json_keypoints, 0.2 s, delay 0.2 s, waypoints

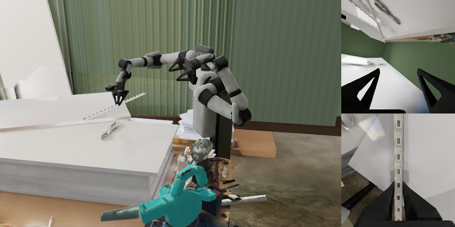R 489 -191 254, 22 20 -95, 58 -81 -4, 18. L 277 245 519, 92 -3 -38, -10 94 -31, 89. Camera 826 1701 880, -32 -88 -34, -94 34 0
{"right": {"points": [462.2, -215.8, 368.4, 478.0, -175.9, 254.7, 500.3, -207.0, 253.3]}, "left": {"points": [166.6, 248.6, 564.9, 271.9, 296.9, 502.0, 282.9, 193.7, 536.1]}}

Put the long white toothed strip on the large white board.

{"right": {"points": [472.9, -297.9, 386.1, 506.3, -273.9, 273.0, 512.9, -292.8, 272.7]}, "left": {"points": [166.6, 248.6, 564.9, 271.9, 296.7, 502.1, 282.9, 193.9, 536.0]}}
